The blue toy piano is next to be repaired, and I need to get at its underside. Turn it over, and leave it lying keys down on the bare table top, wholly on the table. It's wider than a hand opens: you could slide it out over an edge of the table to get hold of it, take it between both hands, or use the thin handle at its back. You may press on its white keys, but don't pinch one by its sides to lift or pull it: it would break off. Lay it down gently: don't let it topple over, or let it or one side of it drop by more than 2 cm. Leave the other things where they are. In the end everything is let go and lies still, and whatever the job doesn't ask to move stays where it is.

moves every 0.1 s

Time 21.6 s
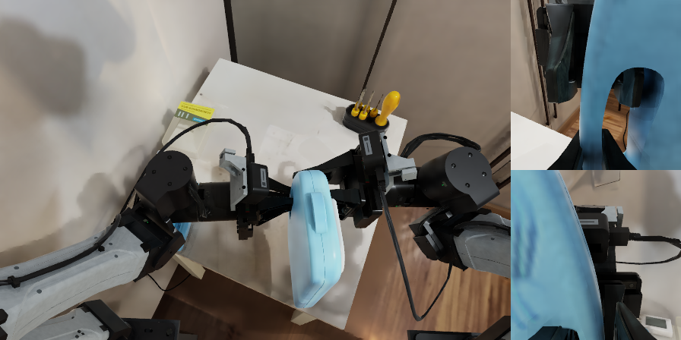C565 R513614298401488496496502600028 L517625298600506505506496400011

R529510499 L499494499
R539509498498501498500 L499496501500499503490
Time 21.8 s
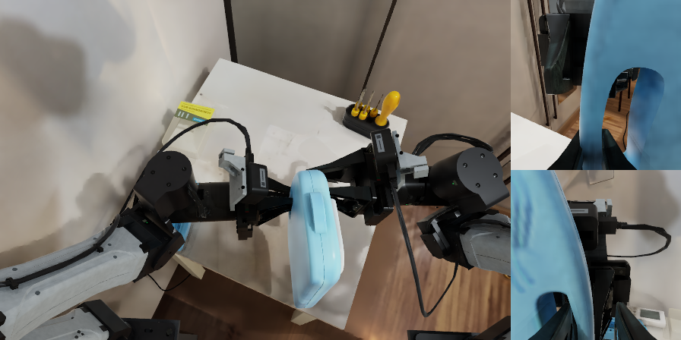C565 R518616300401489499498503600028 L517624298600505506506496400011

R543505495498503497500 L499498503499499506490
R534502493499502498500 L499500504499499507490
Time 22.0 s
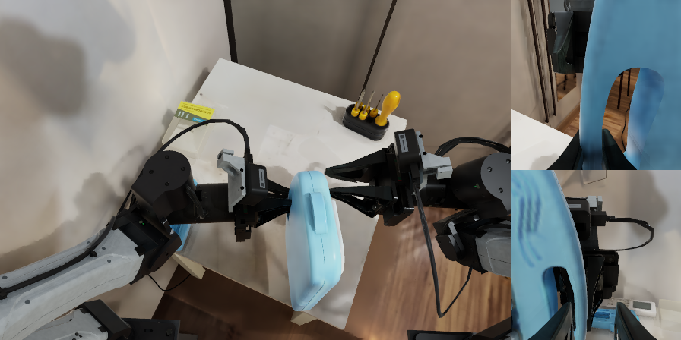C565 R525615300401489503502502600028 L516624297600508506506495400011

R529501495496506497500 L499502511499498513490
R528505498492510495500 L497506515498497519490
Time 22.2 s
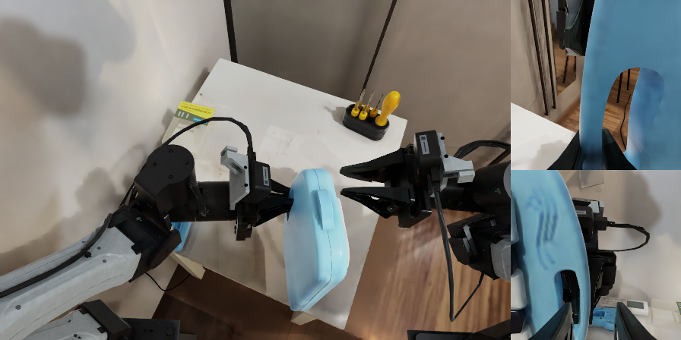C565 R528614299401489504504500600028 L516625297599511506506494400011

R531506502489514494500 L495509518497496524490
R531507505489516493500 L492515518496496527490
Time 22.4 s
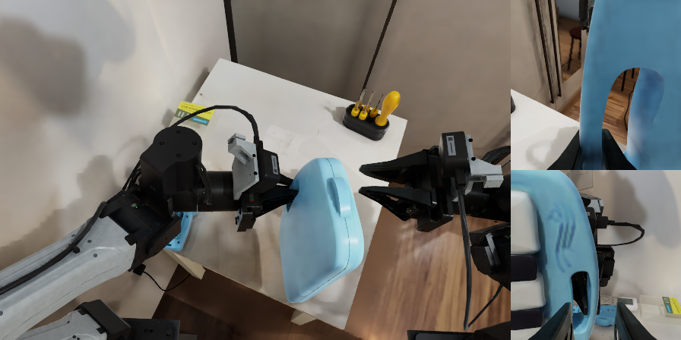C565 R535610299402490514514500599028 L517624301597523509510494401011

R528514509485516492500 L489524517494496530490
R527519512483517492500 L487531516493497531490
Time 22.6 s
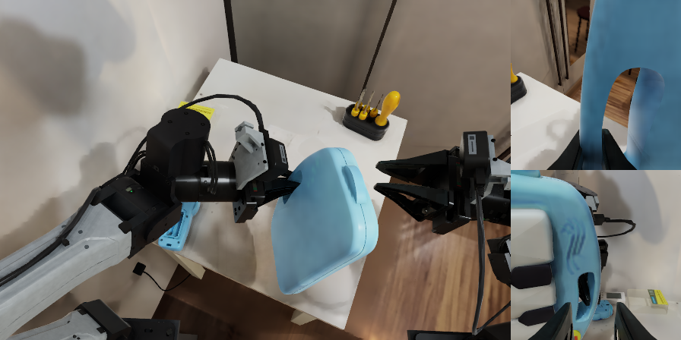C565 R540609299403492523523503597028 L516625304593535512514495401011

R526519512483517492500 L486536517491498532490
R526515512484517493500 L484538516490498532490
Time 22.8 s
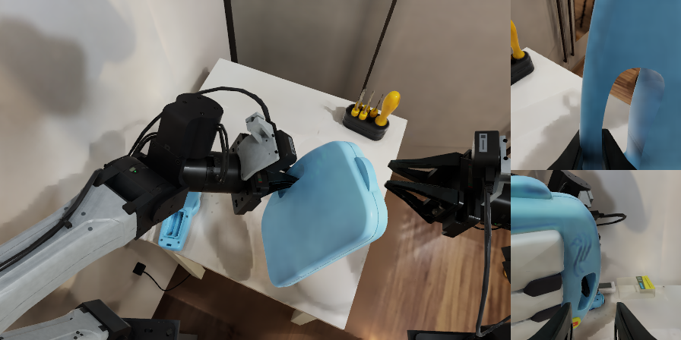C565 R544610301405497532532508595028 L514629308586549513519494402011

R526511512486516493540 L484536515491498531490
R526509511487515493540 L484532514491499529490
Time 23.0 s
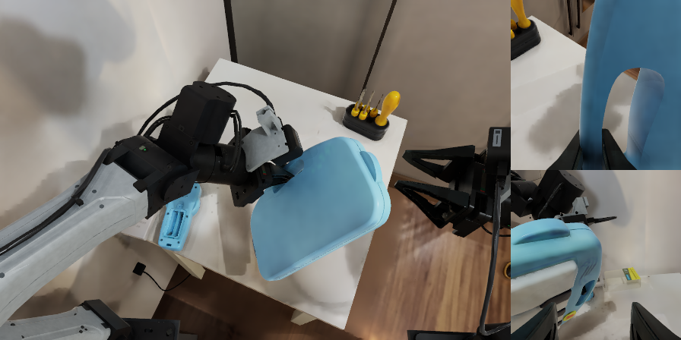C565 R548610302409500540540510591058 L513634312577562514523493403011

R524509509487514493540 L485531513491499528490
R523510507487513493531 L486531513491500528490
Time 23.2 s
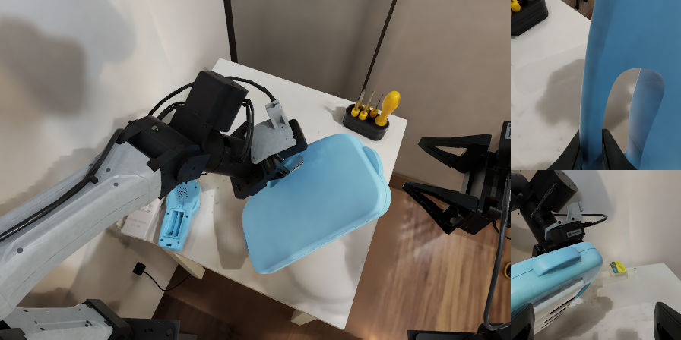C565 R552609304412505547548513587084 L511638316568572514527494404011

R522510505488513493521 L486531512490500528490
R521509505489512493506 L486531512490500528490
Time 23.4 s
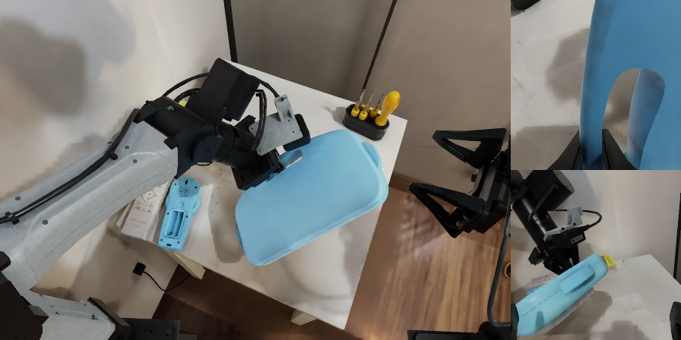C565 R556609305416509554555515582097 L509642320557581514531495405011

R519509503489511494500 L486532509489500528490
R518508503490511494500 L487533506489500528490
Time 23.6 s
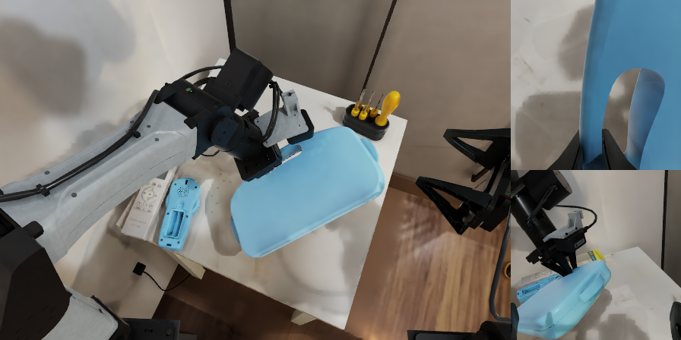C565 R559609306420514559560516578097 L508646324545588514534497406011

R516507501491510494500 L487534503488500529490
R514506501492509494500 L486535502487499529490
